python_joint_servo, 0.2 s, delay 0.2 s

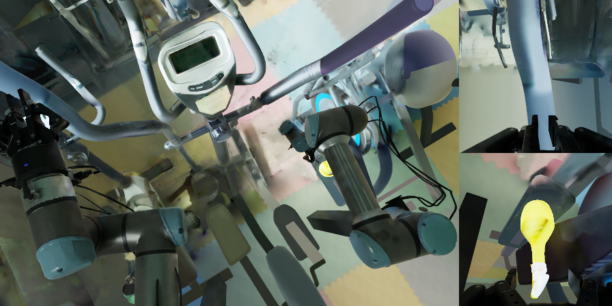R joints 74 17 67 -130 -126 -208, 341 -511 424, -71 -41 -57, 48 -88 4, 70. L joints 66 -82 98 -190 -71 -2, 725 301 1556, 99 -9 -9, 9 100 0, 18. Camera 359 74 2074, 16 -10 -98, -52 -85 0
right.servo_j([1.288, 0.299, 1.173, -2.266, -2.204, -3.635])
right.gripper.move(0.070)
left.servo_j([1.150, -1.438, 1.706, -3.319, -1.247, -0.028])
left.gripper.move(0.018)

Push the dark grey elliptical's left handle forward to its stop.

left.servo_j([1.153, -1.423, 1.694, -3.322, -1.251, -0.026])
